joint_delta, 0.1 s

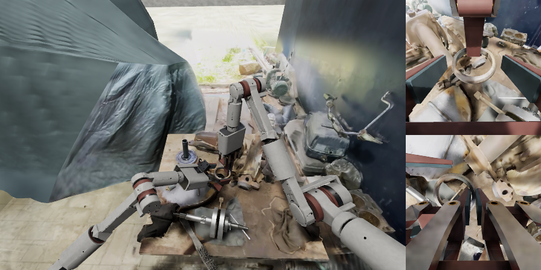R joints 155 -104 -106 -63 11 128 -8, 581 -86 173, 0 0 -100, 55 -84 0, 7. L joints -103 -89 146 -115 -9 61 -5, 564 -62 166, 47 -72 -50, -84 -55 0, 76. Torso joints 264. Base. Camera 111 -1 735, 76 1 -64, 0 -100 -2

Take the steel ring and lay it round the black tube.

R500500500500500500500493 L499497500505501497501461 B500500500
